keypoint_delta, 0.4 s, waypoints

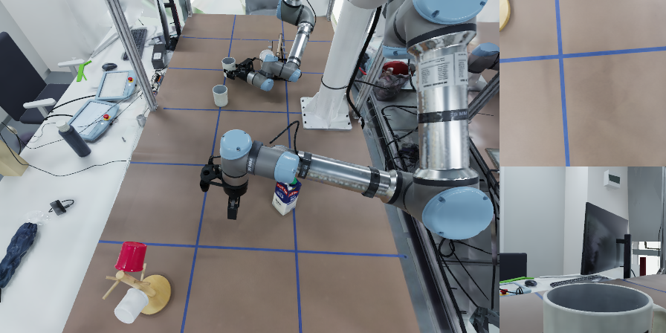R -132 949 1450, -79 4 62, 62 0 79, 81. L -47 776 396, -4 100 -3, 11 4 99, 88. Camera 1028, 0 81 58, 100 0 0

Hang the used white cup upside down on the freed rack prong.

R530370543548613502491608444
